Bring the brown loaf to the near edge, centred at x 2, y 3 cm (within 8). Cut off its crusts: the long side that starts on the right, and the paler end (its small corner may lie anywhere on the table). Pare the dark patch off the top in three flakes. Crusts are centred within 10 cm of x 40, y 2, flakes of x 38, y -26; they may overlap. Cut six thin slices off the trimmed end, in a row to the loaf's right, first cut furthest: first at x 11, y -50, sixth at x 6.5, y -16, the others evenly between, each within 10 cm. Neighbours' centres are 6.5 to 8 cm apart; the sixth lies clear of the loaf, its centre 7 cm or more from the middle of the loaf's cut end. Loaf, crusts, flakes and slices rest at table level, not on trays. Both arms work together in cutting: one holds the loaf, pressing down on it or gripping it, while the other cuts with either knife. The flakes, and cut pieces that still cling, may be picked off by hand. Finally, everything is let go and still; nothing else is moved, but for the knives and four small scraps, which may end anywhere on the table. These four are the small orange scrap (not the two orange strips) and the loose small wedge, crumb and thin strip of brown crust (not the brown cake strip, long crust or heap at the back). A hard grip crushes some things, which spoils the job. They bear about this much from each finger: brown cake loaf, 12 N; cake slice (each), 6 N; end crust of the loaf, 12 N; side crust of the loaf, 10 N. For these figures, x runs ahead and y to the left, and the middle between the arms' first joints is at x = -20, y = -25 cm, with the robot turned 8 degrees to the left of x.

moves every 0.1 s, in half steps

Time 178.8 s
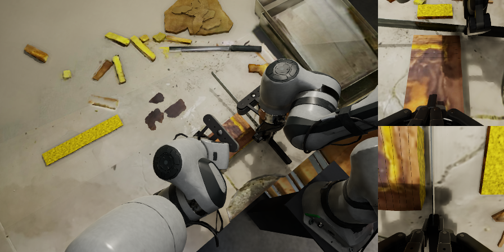C572 R565726311515597484578498563017e628575286 L522720303539587530562500422001e469583212

R485446497504502508490 L509522504
R476454486500504507490 L508526506
R473466479 L507526507
R480476479 L506524509
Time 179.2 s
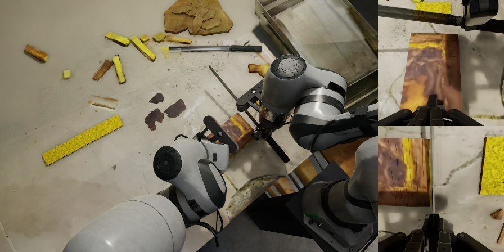C572 R562721311511598486578500563017e636576283 L523722302539587529562499421001e468584213

R490490483 L505520511
R494502484 L507516512
R497508483e496504517 L507512512
R495512482e488502521 L506512513
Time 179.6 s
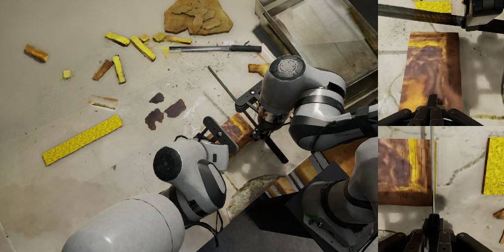C572 R560720310511598485578501563017e636577284 L523723302539587530562499422001e468584214

R494516484 L507510512
R493518488 L505508511
R496514492 L505504511
R499512497 L504502508
